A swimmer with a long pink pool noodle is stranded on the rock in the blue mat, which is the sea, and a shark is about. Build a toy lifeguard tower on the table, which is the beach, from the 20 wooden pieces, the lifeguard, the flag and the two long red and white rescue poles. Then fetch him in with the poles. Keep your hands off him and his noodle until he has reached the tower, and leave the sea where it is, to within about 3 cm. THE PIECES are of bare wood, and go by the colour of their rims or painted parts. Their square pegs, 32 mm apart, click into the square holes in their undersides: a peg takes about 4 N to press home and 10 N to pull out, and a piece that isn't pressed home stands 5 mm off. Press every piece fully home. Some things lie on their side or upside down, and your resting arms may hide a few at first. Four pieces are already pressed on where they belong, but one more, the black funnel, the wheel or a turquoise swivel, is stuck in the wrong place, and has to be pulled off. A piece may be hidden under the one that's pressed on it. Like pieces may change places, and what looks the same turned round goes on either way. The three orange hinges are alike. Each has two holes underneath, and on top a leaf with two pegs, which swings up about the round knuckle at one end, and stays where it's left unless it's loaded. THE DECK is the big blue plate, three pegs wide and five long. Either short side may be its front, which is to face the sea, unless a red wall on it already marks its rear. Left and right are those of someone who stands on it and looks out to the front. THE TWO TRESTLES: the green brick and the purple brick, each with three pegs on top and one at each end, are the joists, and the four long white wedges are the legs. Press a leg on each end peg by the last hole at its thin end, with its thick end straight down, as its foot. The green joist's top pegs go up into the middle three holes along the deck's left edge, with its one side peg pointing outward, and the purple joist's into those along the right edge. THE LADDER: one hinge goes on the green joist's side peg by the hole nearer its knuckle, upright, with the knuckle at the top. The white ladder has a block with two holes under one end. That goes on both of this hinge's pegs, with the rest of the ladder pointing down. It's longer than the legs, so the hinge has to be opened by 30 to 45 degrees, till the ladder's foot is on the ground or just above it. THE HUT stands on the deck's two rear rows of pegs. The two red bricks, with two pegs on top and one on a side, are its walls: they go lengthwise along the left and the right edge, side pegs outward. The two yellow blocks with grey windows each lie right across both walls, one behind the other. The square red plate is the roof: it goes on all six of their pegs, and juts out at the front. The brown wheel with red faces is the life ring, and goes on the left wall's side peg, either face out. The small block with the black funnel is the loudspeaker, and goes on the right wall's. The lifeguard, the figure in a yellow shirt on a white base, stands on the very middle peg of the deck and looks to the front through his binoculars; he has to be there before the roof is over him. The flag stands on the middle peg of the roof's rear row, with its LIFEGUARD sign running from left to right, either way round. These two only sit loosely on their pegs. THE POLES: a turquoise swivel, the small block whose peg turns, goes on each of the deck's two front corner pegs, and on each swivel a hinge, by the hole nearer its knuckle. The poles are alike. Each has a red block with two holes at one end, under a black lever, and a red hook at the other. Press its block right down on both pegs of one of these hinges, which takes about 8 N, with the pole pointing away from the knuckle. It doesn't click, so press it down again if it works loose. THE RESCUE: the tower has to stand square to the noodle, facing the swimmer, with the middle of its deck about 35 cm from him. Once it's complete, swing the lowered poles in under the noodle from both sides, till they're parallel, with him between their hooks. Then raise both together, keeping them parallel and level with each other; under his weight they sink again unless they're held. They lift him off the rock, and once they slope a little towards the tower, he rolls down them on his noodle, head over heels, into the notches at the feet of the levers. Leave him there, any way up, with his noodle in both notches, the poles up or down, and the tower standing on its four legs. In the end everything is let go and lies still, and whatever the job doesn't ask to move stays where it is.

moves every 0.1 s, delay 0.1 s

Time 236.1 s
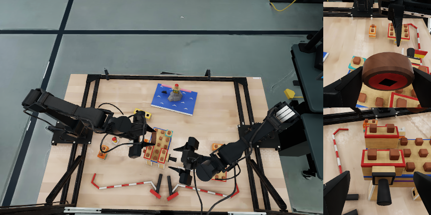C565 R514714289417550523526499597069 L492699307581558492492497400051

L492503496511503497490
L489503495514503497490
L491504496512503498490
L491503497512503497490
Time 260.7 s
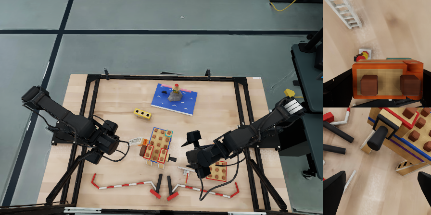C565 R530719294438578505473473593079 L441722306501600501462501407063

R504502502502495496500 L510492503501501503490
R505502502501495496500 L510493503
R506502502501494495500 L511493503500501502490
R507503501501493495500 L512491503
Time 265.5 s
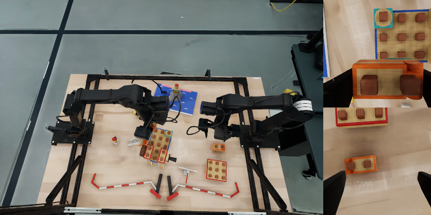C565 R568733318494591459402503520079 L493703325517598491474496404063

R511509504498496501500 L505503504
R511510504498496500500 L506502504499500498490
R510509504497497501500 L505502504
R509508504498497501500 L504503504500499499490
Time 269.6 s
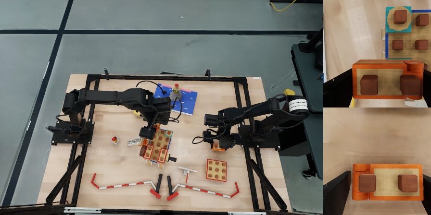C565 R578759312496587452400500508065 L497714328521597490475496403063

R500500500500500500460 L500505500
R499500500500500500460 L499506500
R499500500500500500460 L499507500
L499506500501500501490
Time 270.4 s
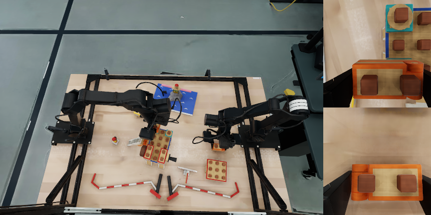C565 R577759312496587452400500509063 L497716328521597490475496403063

L498506500
L499504500
L499502500500500501490
L500500500
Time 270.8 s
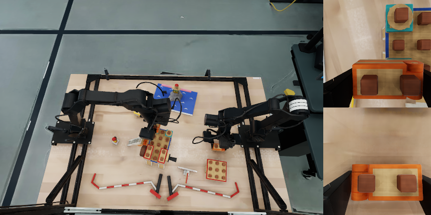C565 R577759312496587452400500509063 L497716328521597490475496403063

L499500500500500500490
L500499500
L500498500500500499490
L501497500
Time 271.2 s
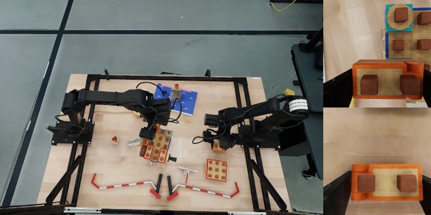C565 R577759312496587452400500509063 L496716328521597490475496403063

hold
hold
hold
hold
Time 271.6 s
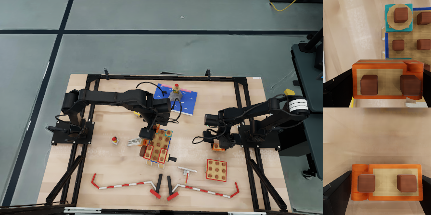C565 R577759312496587452400500509063 L496716328521597491475496403063

L500501501500496500490
L500502501500492500490
L499502501500487500490
L498501500499485500490
L498501500499485500490
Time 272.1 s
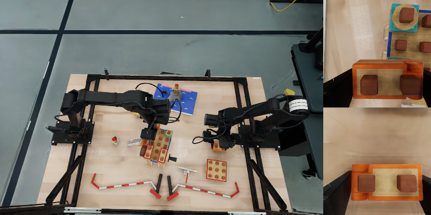C565 R577759312496587452400500509063 L496716328522597493487496401063

L498501501499486500490
L498500501500487500490
L498501500500489500490
L499500500500494500490
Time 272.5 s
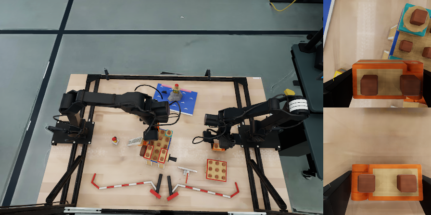C565 R577759312496587452400500509063 L495716328523597497506496400063

hold
hold
hold
R500494500 L500501499500500500515
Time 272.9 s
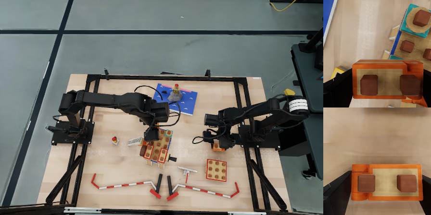C565 R577759312496587452400500509063 L495716328523597498510496401063

R500488500 L500501500500500500515
R500486500 L500500500500500500513
R499486500 L499499500
R497486501500502499490 L499497500
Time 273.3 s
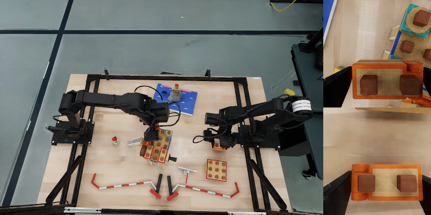C565 R577755312496587452400500509063 L495716328523597498510496401077

R496486502501503499490 L498495500
R496486502 L498495500
R496486501501502500490 L499495500
R493488502502504499490 L499494500
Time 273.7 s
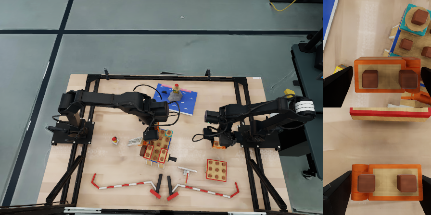C565 R576749313495588453401500512063 L495714328523597498509496401077

R491490503502506498490 L498492500
R490490505503507498490 L498492499
R490491505503507498490 L498492499
R490491504503506498490 L498492500
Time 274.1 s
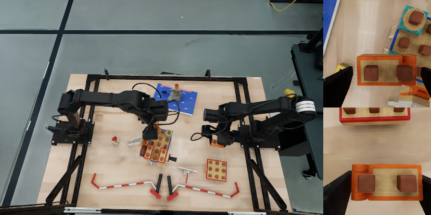C565 R572745314493589456402501519063 L494711328523597498509496401077

R489491504503507498490 L497491500
R488491504503508498490 L497491500
R488492504502508498490 L497490500
R488492504502507498490 L497490500
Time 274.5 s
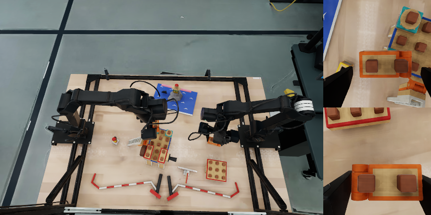C565 R568741315491591460404504529063 L493708328523597498509496401077

R491494504502506498490 L498492500
R490494504503507498490 L497493499
R489493504503508499490 L495493497501499500500
R488492504503508499490 L494493496501498500500
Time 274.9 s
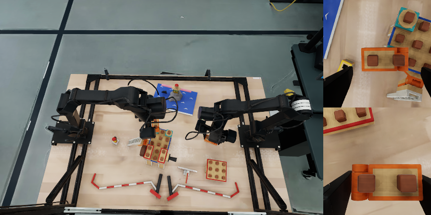C565 R563738317489593465408505540063 L491704328523597499509496400077

R488492504502508499490 L494493497
R491494503502506499490 L496495498500498500500
R491494503502507499490 L495497497500497500500
R490494503502508499490 L492499495501497501500
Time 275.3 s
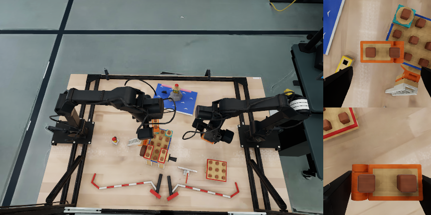C565 R560735318488594468412504547063 L490702326523597500512497401077

R488492504502509499490 L491500494502497501500
R487493504502509499490 L491500494501497500500
R491495503502506499490 L493500496501497500500
R492495502501506500490 L494501496501497500500
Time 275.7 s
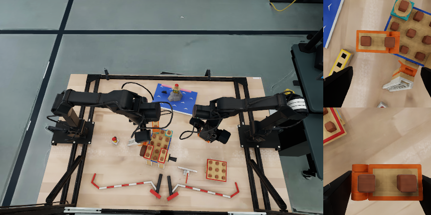C565 R555733319485595472418504557063 L486702324523597502515499401077

R490493503502507500490 L492501495501497500500
R488492504502509500490 L491501495501496500500
R487492504502510500490 L491501495502496500500
R492496502501506500490 L494502497
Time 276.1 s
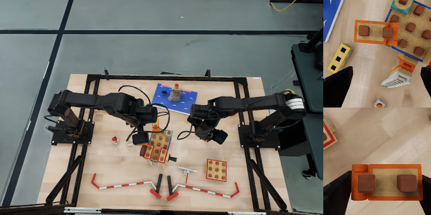C565 R551730320483596476424502565063 L483702322522597505520501402077

R491495502501506500490 L493503496501498500500
R489494502501507500490 L490503496501496500500
R487492503502509501490 L488504494502496499500
R488493503502510500490 L489504495502495499500
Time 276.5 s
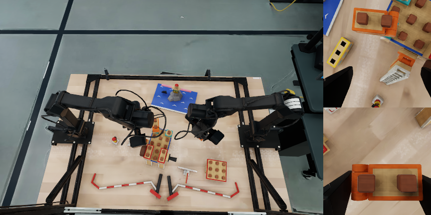C565 R547727321480596480431501573063 L480703320522597508524503403077

R493496502501506500490 L493503497501497500500
R493495502500506500490 L493503497501497499465
R492495502501506500490 L489504497502496499465
R489493502501508501490 L487506496503496499477
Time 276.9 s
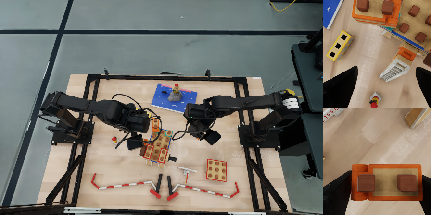C565 R544725322478596483438500579063 L476704319523597511528505404056

R489493502501508501490 L487506496502495498495
R491494502501507501490 L489505496502496498500
R491495502501507501490 L490505497502496498500
R490494501501507501490 L489506497502496498500
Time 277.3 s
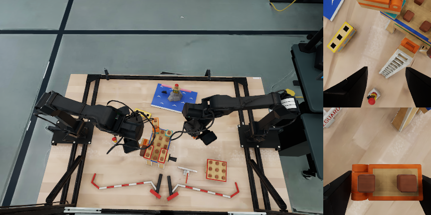C565 R540723322475596487447498585063 L471706317524596516534507406042

R490493502500508501490 L487507497502495498500
R490493502500509502490 L487507498502495497500
R491495501500507501490 L489506499502496498500
R491494501500507501490 L489506499502496498500
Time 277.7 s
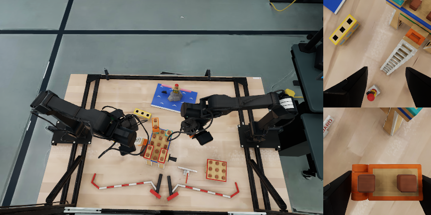C565 R536720323472596490457497590063 L466709316526594520540509409042

R490493501500508502490 L489507499502495497500
R490493502501509502490 L488508500502495496500
R490494502501509502490 L488508499501496496500
R492495501500506501490 L490506499501497497500
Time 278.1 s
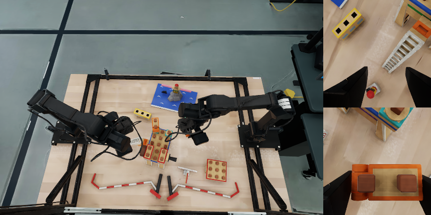C565 R532718323469595494467495594063 L461711316529593525545510411042

R492495501499506501490 L491506500501496497500
R490494501500508502490 L489508502502496496500
R489493501500509503490 L488509502502496496500
R490493501500509502490 L488509501501496495500
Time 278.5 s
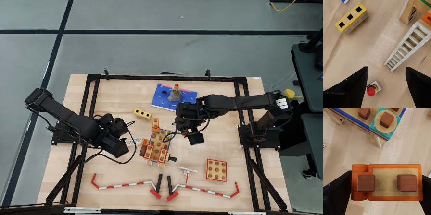C565 R528716323467594497477495597063 L457714316532591528550509414042

R493495501500506501490 L492506500501497497500
R493495501500506502490 L493507501501497496500
R491495501499507502490 L492508503501497495500
R490494501499508503490 L489510503501497495500
